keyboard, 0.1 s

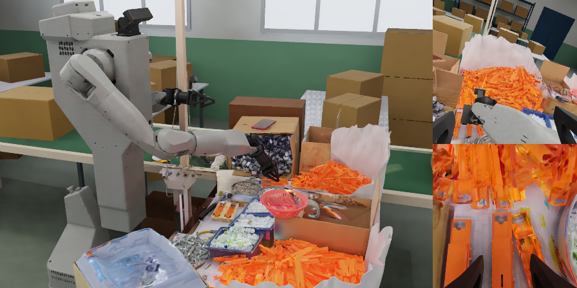R 280 842 1848, 60 79 -10, -17 1 -98, 43. L -32 497 1944, 94 0 -35, -33 -34 -88, 89. Camera 886, 0 34 94, 100 0 0

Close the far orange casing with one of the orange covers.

R> d1 f3 s1 L> x1
